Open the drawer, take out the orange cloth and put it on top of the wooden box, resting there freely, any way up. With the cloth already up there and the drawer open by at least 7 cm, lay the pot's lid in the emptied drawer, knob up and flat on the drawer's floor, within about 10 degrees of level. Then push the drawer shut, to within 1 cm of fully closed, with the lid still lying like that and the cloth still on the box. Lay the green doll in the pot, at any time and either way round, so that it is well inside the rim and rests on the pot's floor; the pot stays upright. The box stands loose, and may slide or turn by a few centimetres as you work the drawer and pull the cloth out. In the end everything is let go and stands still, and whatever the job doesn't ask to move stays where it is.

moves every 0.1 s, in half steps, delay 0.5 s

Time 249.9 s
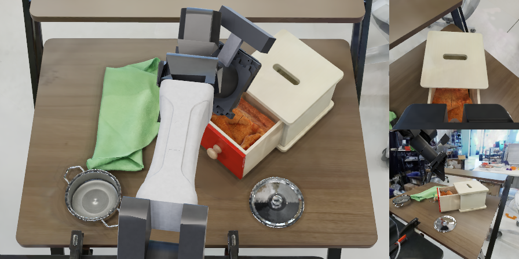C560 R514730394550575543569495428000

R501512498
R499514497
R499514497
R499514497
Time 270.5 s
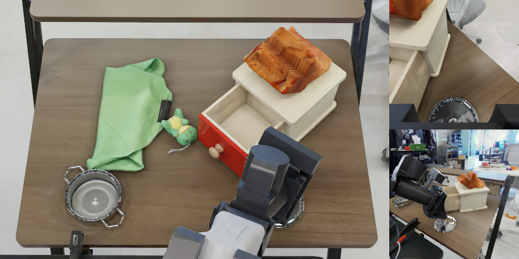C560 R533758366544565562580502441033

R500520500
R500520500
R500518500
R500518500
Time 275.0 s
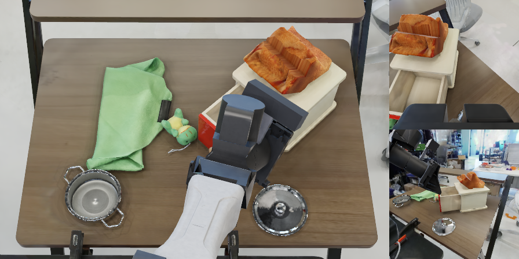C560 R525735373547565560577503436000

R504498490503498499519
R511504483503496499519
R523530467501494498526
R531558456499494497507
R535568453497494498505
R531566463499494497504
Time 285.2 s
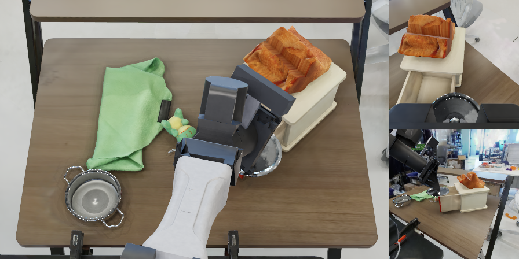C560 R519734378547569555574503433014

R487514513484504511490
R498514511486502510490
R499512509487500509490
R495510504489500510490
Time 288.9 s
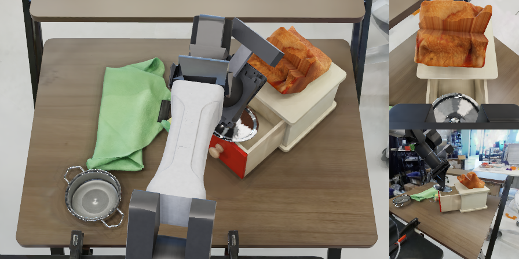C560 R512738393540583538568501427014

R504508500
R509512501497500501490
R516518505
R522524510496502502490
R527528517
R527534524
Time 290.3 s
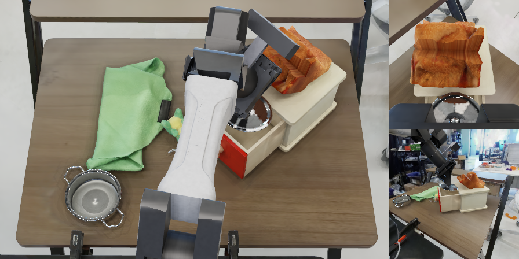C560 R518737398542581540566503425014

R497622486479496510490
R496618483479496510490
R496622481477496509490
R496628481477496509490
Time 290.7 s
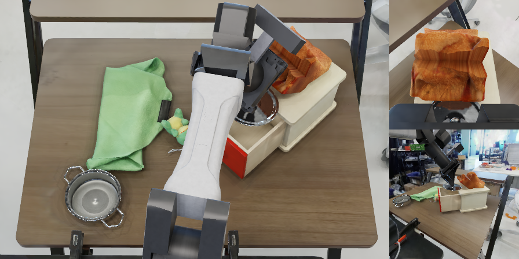C560 R521738402542580542566504425015

R496632481476496511490
R493636477475496513490
R491642473473496513490
R491642473473496513490
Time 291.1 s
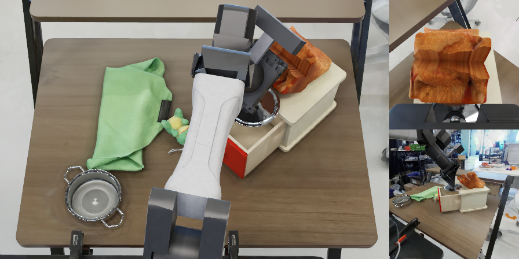C560 R521739402542580542566504425015

R491640470473496513490
R491640470473496513490
R489640469471496515490
R488640466470496514490
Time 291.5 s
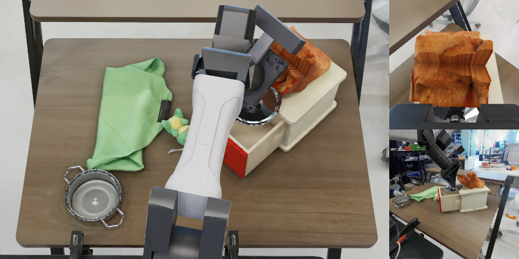C560 R522739404543579544566505425015

R488640464470496514490
R488640464470496514490
R488640464469496516490
R486638463469496516490
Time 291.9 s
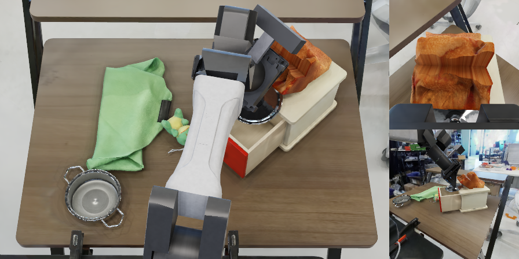C560 R522740404544578545567506426015

R486638463469496516490
R486640463469496516490
R486638463469496516490
R486640463469496516490
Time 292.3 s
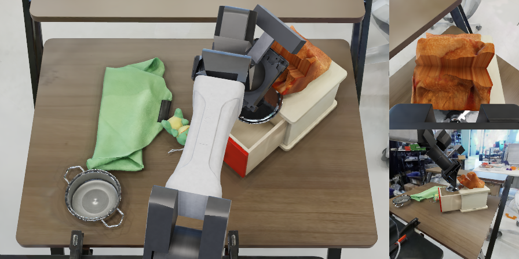C560 R522740405544577545567506426015

R500500500500500500490
hold
R500506500
R498508499
R494486494
R489464488500498500490
R481442474499498502490
R476422463499498502490
R474426455496496502490
R470444450492496502490
R476480452490496501490
R483512456489496502490
R493526460490496501490
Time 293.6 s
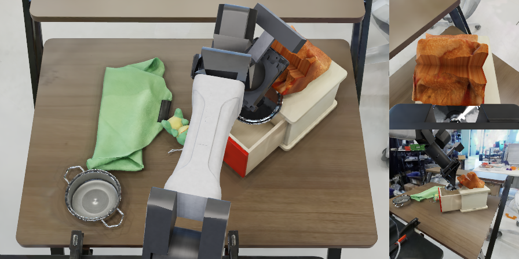C560 R522736402544578545567505426015

R501520472
R506500480505498496490
R508482488510496495490
R512476489513496494490
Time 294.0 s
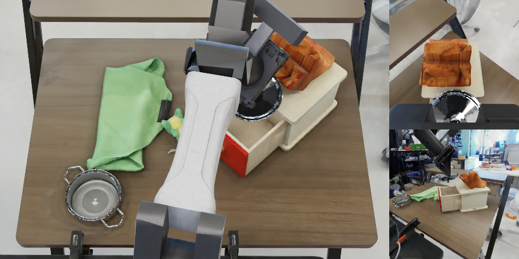C560 R519724395543578545567505426015

R518480490513496494490
R520490487512496493490
R521498485509496494490
R519494486509496494490
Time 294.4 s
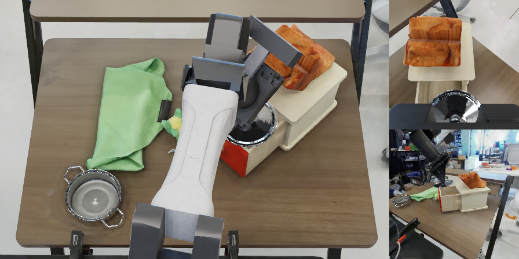C560 R517729387542582539567501426015

R517486487512494493490
R526492486513492491490
R532504483514488490490
R540510483514486490490
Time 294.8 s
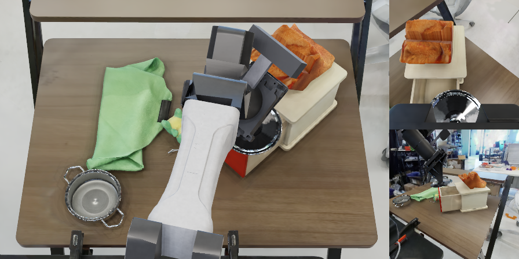C560 R519727382544579542567502426015

R540512483516484489490
R538522489516482489490
R536532492514482490490
R534542498514480490490
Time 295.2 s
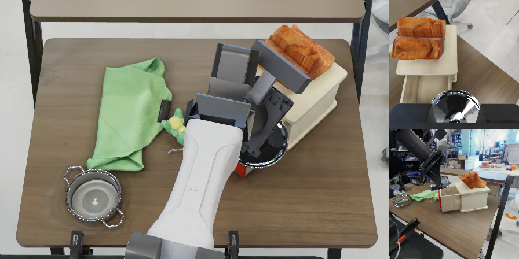C560 R522727376546577544568502427015

R534550498511480490490
R529560499514482490490
R525562506517482487490
R517542518517484487490
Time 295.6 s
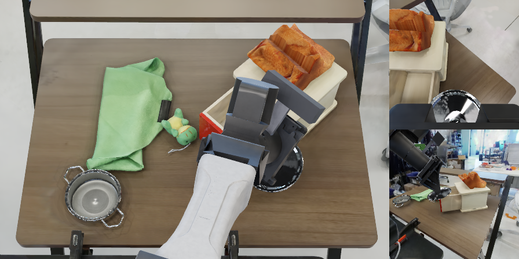C560 R527733368546574548571502429015

R514548526519486489490
R516556531519488489490
R513564525515490491490
R509572513507492493490
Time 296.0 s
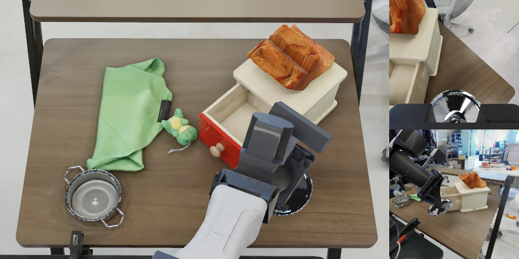C560 R532744363545573552575501433015

R507562512506492494490
R508540517508494495490
R508536517505494496490
R506538513504496498490
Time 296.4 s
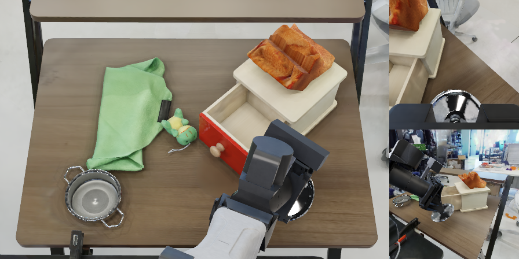C560 R534750363546566559578502437015

R504544509
R501550503
R500548500
R500544500
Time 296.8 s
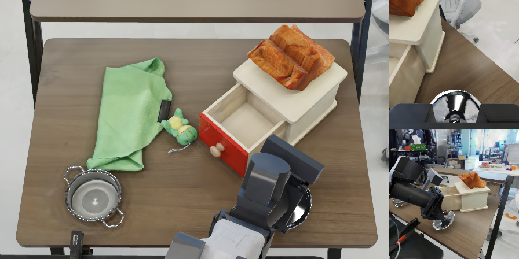C560 R534757363546564561579502438015

R501542503
R501542503
R500544500
R498542499
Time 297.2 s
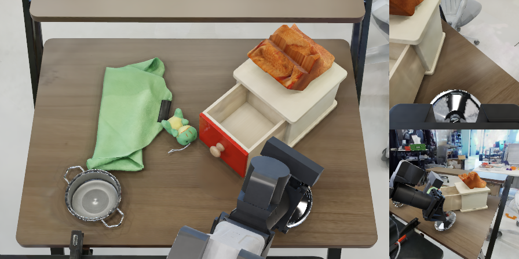C560 R535760365547562563579503438015

R499538497
R498540496494496501490
R497540493493496500490
R495540492492496502490
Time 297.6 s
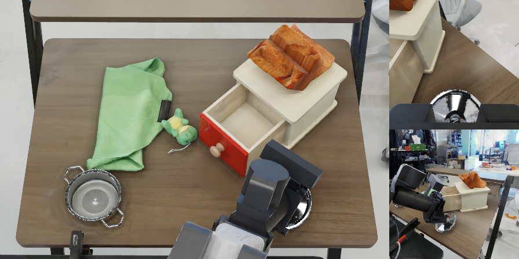C560 R535762365547562563579503438015

R496540491492496502490
R496540491492496502490
R495540490491496504490
R494536487491498504490
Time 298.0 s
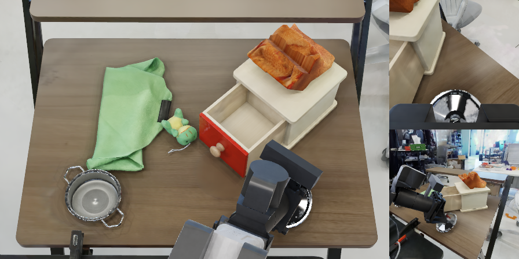C560 R535762366547560564579504438015

R494532484490498505490
R492526483490500505490
R492522483490500505490
R494514487491500504490
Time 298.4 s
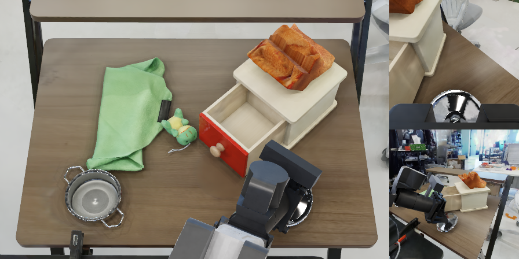C560 R536763367548559566579504439015

R495508492
R495506492
R495496492
R495486492
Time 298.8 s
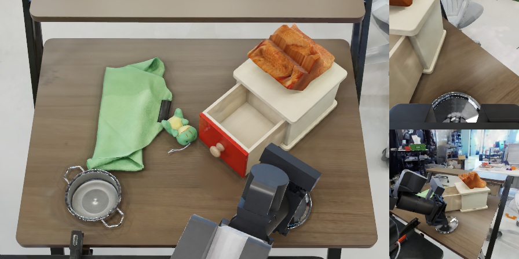C560 R536766366547560565580503440015

R490460494
R488434497
R476398508
R468362525509500496490
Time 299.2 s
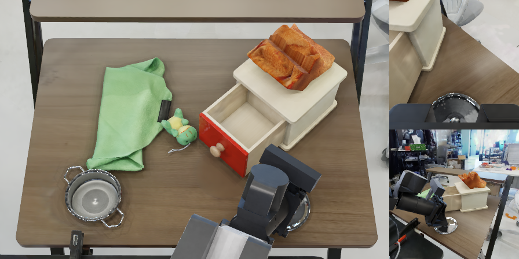C560 R535766366547561564580503440014

R457336553516502494490
R475350565524504492490
R475348572524510492490
R473374568517516496490
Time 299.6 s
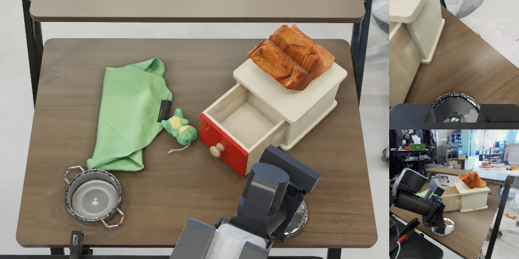C560 R533766361544568559580501440014

R463384573509522501490
R457388582510522504490
R456406584507526507490
R454426580502528511490
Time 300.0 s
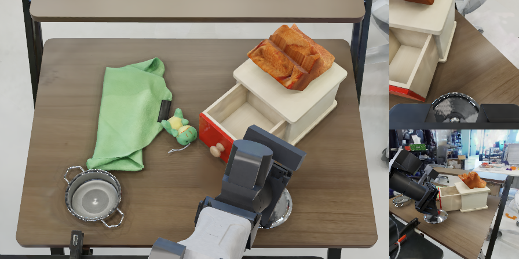C560 R525754363541571557582499442014

R458438570501526510490
R468450565498524511490
R481460559498520511490
R496464547503518507490
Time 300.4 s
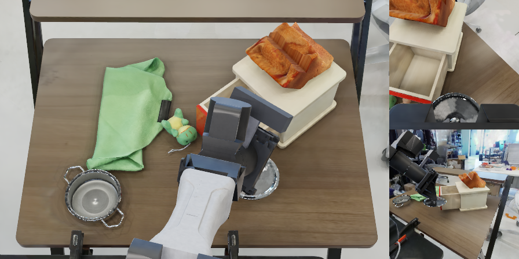C560 R518742371543575551578498438014

R505474544507512504490
R510476540507508504490
R515474555512506503490
R511474554515506502490
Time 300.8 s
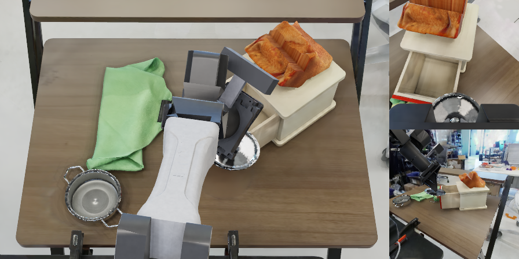C560 R511738381541581541573498431014

R512476548517504504490
R511476545516504505490
R512480548516504505490
R514482549516504505490
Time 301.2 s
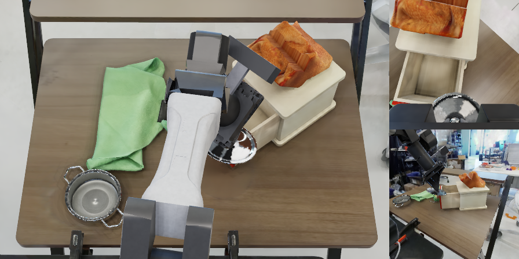C560 R511740383540586532570494429015

R511482545515504502490
R509482541515504502490
R507482540515504502490
R507482538518504502490
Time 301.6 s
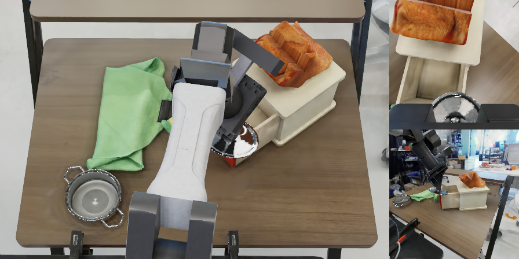C560 R511740386538587530569494428015

R507482538518504502490
R506482535519504500490
R506482535519504500490
R506482535519504500490
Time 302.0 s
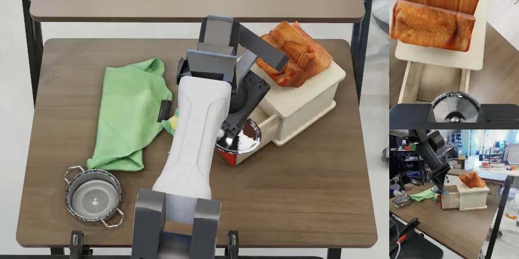C560 R512740388537589529569494428015

R506482535519504500490
R506482535517502499490
R506482532517502499490
R505482529515500498490
R504482524511500498490
R502484515508500498490
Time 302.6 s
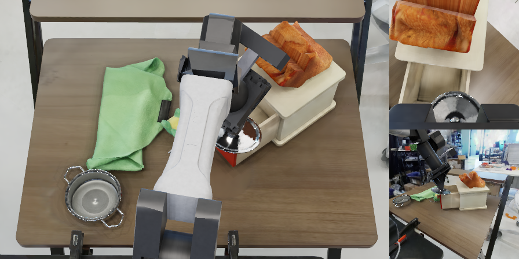C560 R512740388536589528569495428015

R501486510
R500490504
R499490502
R500492500
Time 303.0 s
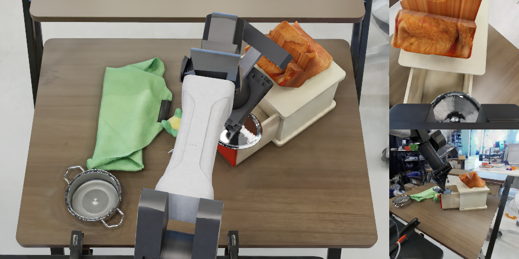C560 R513740391536588532568499427015

R500494500
R500494500
R500494500
R499496497
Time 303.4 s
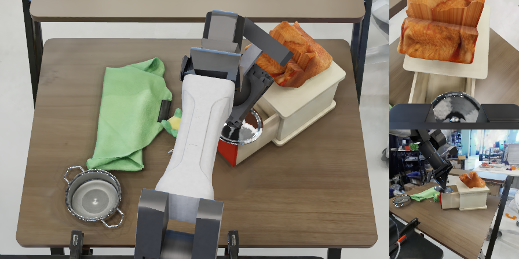C560 R513739393536587534568501427015

hold
R500502496
R500502496
R500502496
R500502496
R500502496
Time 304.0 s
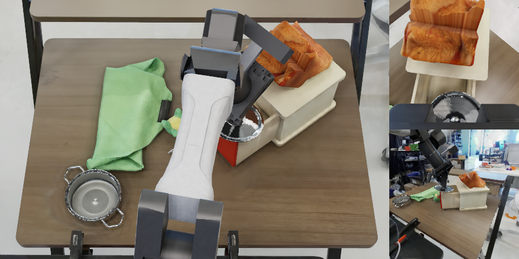C560 R513738393536586535568501427015

R497502501499498497490
R494502506
R491502513502494494490
R489502524503492492490
R486504529503490492490
R485506535505488492490
R488512523502490494490
R496520517500494496490
R502524515
R504528519
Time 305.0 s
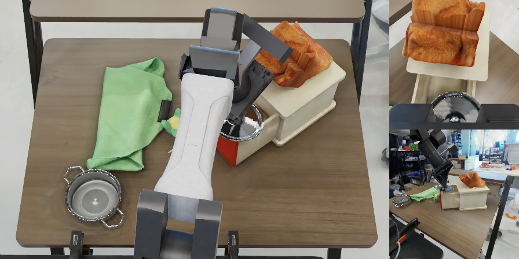C560 R513738394537586536569501427015

R506526520
R506522520
R507518519
R507512519
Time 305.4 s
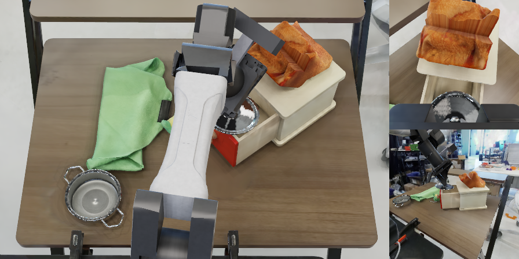C560 R512738396537585538571500430015

R506508516
R506506516
R504508512
R504508512
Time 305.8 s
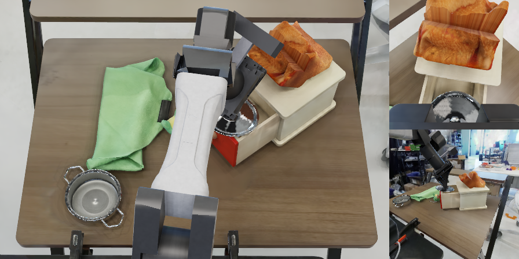C560 R512741397537585537572500430015

R504508512
R504508509
R503506507
R502502504
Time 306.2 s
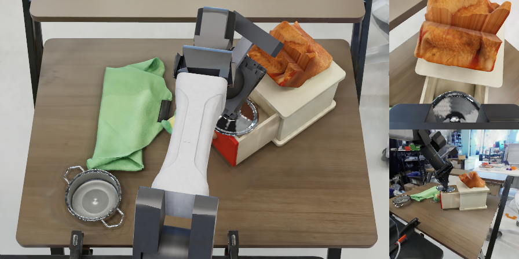C560 R512741398537585538572500430015

hold
R501496503
hold
hold
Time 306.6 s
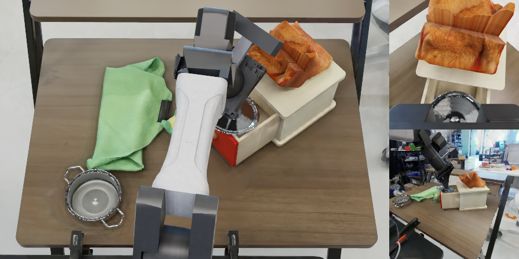C560 R512742399537584539572500431015

R499502497
R500504496
R499504494
R498504496
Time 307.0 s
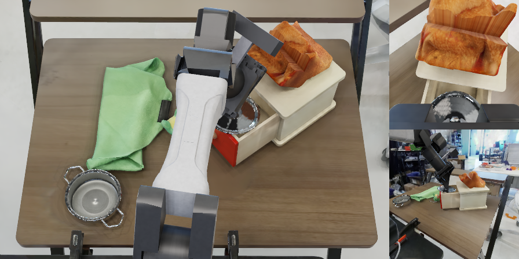C560 R512742399538584539572500431015

R498504496
R500504496
R500504496
R499504497
R498504496
R499504497
R499504497
R499504497
R501506498
R503508499
R507508504
R507508507501500498490
R510500514
R514502511505500496490
R518500516506498494490
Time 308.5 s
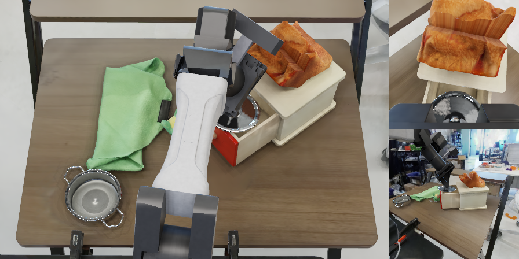C560 R513742400538584540572500431014

R521500516506498494490
R521500516506500494490
R521502518507500493490
R520504517506500494490
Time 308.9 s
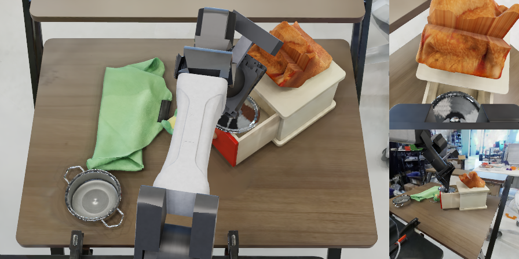C560 R513743400538584540572500431015

R516504515505500496490
R511504512
R508502510
R506500509
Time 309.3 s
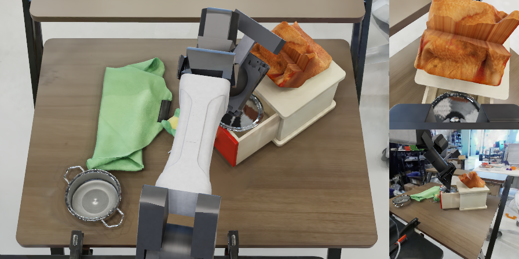C560 R515744402539582541572500431015

R505500508
R505500508
R506498506
R504498505
